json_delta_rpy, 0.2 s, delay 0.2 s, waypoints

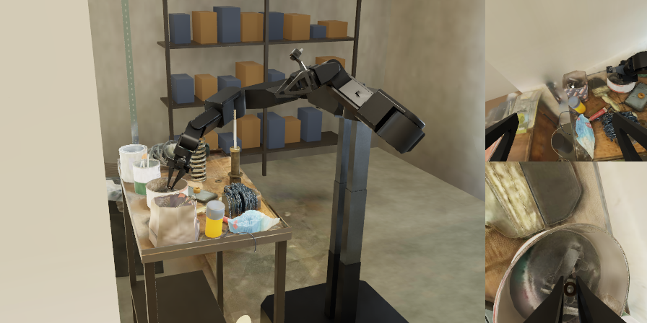R 669 66 78, 48 19 -86, 86 -30 42, 13. L 349 303 436, 93 0 -37, -12 -95 -30, 99. Camera 975 1695 767, -31 -89 -34, -94 33 0

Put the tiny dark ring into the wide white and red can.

{"right": {"position": {"x": 2.4, "y": -2.0, "z": -10.4}, "rotation": {"roll": -0.3, "pitch": -0.1, "yaw": -0.4}, "grip": 0.00}, "left": {"position": {"x": 0.1, "y": -0.1, "z": -0.1}, "rotation": {"roll": 0.0, "pitch": 0.0, "yaw": -0.1}}}
